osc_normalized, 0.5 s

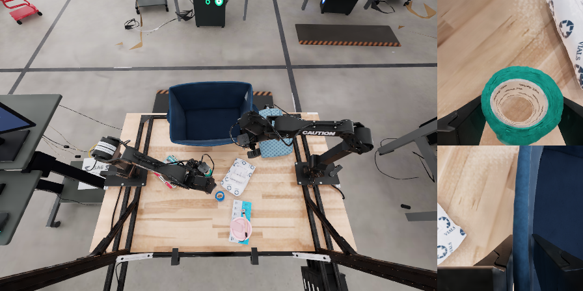R 109 -85 204, 25 52 -82, 86 26 43, 12. L -14 73 77, 41 -43 -80, -74 -67 -2, 50. Camera -254 9 928, 42 0 -91, -1 -100 -1

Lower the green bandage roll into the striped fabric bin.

[-0.051, -0.006, -0.025, 0.003, -0.060, 0.001, 1.00, -0.029, -0.005, 0.053, 0.000, 0.000, 0.000, 0.79]
